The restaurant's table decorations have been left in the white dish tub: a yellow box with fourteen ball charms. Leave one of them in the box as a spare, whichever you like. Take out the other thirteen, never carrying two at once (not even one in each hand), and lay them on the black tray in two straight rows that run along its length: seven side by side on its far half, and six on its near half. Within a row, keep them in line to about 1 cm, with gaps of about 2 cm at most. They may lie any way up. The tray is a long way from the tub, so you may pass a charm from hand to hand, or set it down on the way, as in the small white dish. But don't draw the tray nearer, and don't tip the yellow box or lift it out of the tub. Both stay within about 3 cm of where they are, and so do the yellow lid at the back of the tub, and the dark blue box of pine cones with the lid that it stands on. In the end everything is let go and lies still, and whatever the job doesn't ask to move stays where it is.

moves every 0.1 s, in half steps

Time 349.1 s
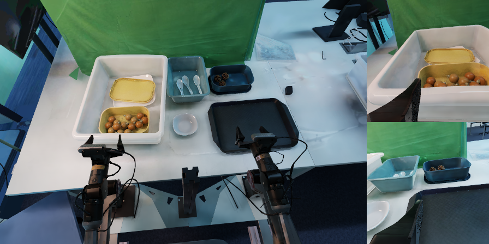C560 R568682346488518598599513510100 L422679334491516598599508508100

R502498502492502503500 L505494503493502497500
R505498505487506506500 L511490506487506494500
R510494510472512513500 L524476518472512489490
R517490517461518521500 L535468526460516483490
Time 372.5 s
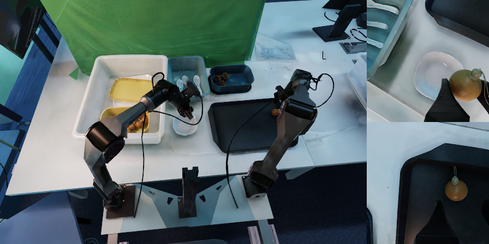C560 R622708391503600507526506404051 L508685367534592522553500416036

L648574509505496493490
L648574507505496493490
L648572507505498493490
L646578508505498493490
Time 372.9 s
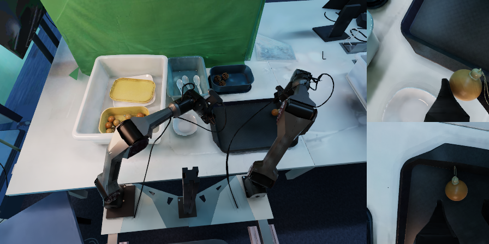C560 R622708391503600507526506404051 L533697366537590522555498416036

L642586506505498493490
L613600506503498495490
L587612506
L549592509
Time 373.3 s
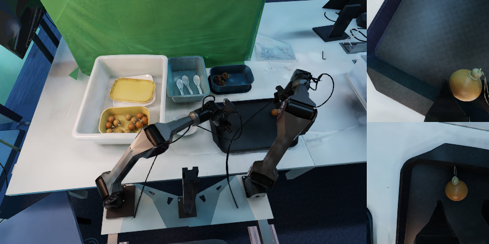C560 R622708391503600507526506404051 L550714365538590522555497417036

L525568512
L511534514508500497517
L506514513508500497517
L502512510506500499510
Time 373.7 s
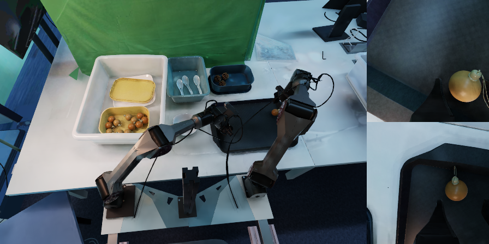C560 R622708391503600507526506404051 L552719366539589523556497417051

L499510508
L499510506
L499510506
L494484503
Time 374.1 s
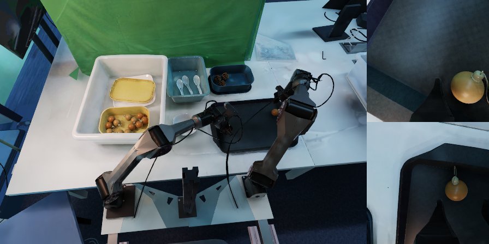C560 R622708391503600507526506404051 L552720366539589524556498417051

L489456498
L456416492498492500500
L423384488496482501500
R482500493 L381386493492470501500
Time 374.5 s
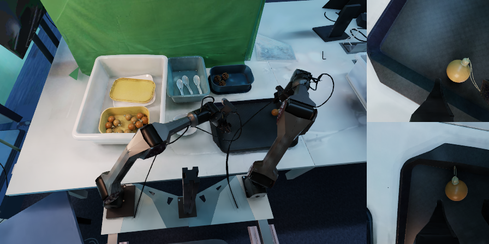C560 R622708391503600507526506404051 L546707364538589525560497420051

R463500488 L353404499492462503500
R422498476498500502500 L336426504491456504500
R389498474 L330436505491456504500
R368498467498500502506 L332436503489456504500
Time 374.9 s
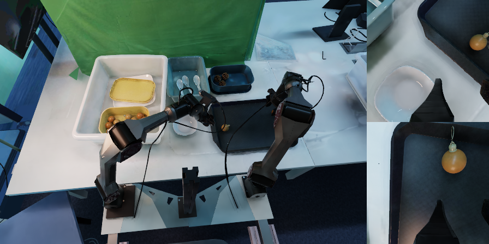C560 R611708386502600504526503403051 L524694364532590529574495433051

R361498465498502502506 L331434501490458502500
R361498463498502500506 L329438497490458502500
R361498461498502500500 L328444495489458504500
R359500461 L326458493489456504500
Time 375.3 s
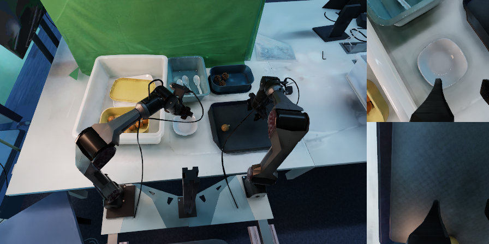C560 R587707379501600501527501404060 L497683364524592532588493453051

R359500461498502502500 L323468490486456503500
R361500463498504502505 L325482488486458503500
R365500462498504502505 L326490485488460502500
R393500469 L361496485490468502500
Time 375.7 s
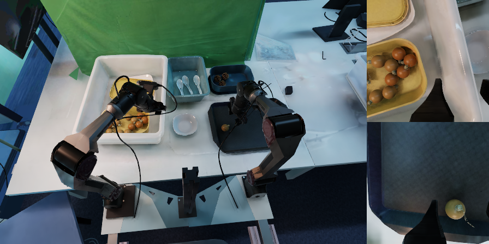C560 R560707372501600500527500404064 L465677364514594532598492481051

R420502476 L394498485490478502500
R459502487 L443498488492488499500
R483500495 L475500488494496499500
R496500501 L492500489
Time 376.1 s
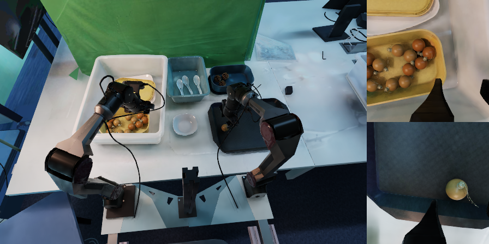C560 R553707369501600500525499403064 L456677364511594531599492489051

L496502491
L496502491
L496502491
L497500492
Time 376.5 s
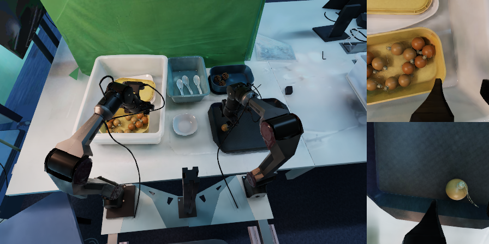C560 R553707369501600500525499403064 L456677363511595530599492488051

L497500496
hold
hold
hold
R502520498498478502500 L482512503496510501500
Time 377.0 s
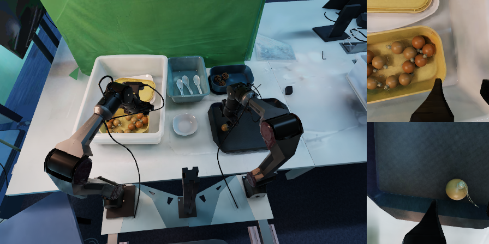C560 R553707369501600500526499404064 L455677362512595530599492488051

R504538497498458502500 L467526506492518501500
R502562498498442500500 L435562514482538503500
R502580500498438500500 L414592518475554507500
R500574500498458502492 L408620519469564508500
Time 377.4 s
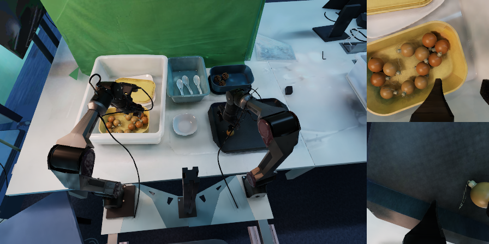C560 R553715368501600499553499415063 L443686365515597518595491469051

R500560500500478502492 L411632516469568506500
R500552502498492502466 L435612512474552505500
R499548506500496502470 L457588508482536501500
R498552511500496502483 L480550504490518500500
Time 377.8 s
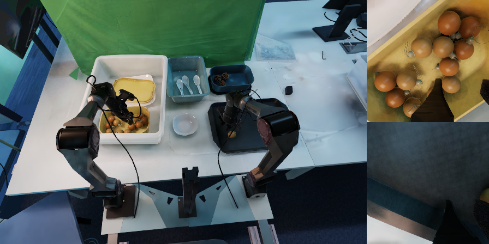C560 R553717368501600499558499418030 L432702366516599501584487447051

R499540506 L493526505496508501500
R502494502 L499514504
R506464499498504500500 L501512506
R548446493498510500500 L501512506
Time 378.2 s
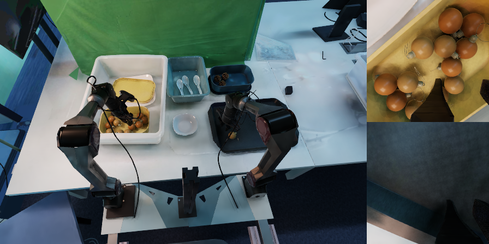C560 R553719368500600500558500419028 L432704366516599499582486444051

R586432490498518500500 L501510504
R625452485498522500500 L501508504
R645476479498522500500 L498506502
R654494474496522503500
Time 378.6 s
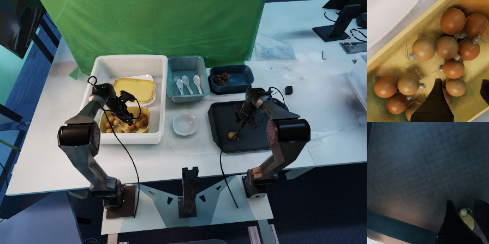C560 R574711367501600501547501412028 L431705367516599499582486444051

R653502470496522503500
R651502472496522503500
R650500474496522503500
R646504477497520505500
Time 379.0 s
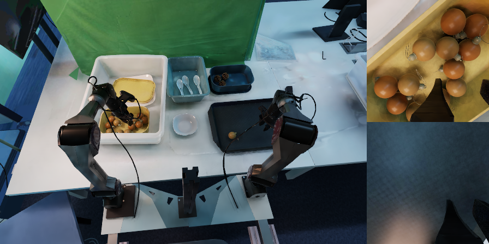C560 R601711363501600500535500406028 L431705367516599499582486444051

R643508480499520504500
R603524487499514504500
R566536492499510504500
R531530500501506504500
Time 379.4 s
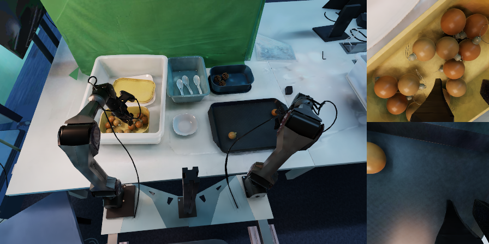C560 R618715359500600497527498404028 L431705367516599499582486444051

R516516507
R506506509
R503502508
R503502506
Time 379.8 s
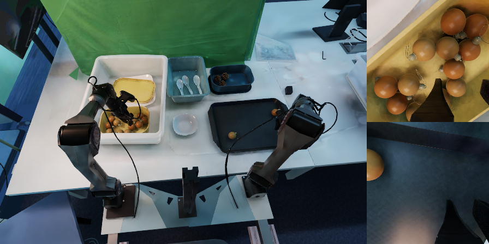C560 R618716360499600498526498404028 L431705367516599499582486444051

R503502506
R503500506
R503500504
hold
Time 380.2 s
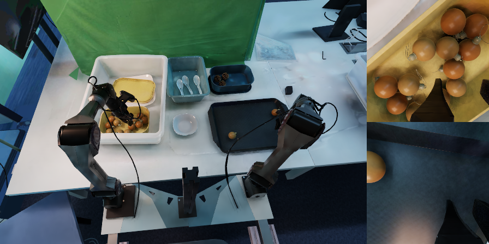C560 R619717360499600499526499403028 L431705367516599499582486444051

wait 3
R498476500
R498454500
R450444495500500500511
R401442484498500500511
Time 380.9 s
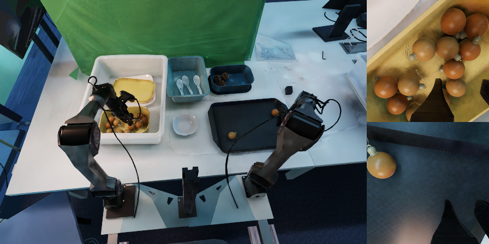C560 R617710362500600502526502403035 L431705367516599499582486444051

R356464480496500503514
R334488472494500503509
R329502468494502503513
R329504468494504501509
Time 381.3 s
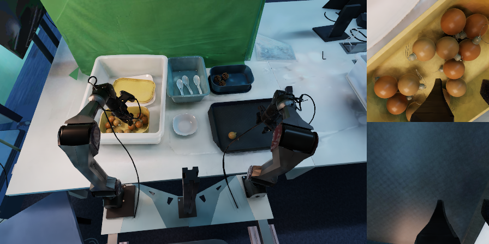C560 R590707360499600502527502404052 L431705367516599499582486444051

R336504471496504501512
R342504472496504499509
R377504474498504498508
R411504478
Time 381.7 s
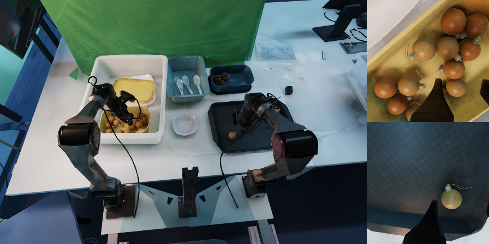C560 R564707357498600500526501403065 L431705367516599499582486444051

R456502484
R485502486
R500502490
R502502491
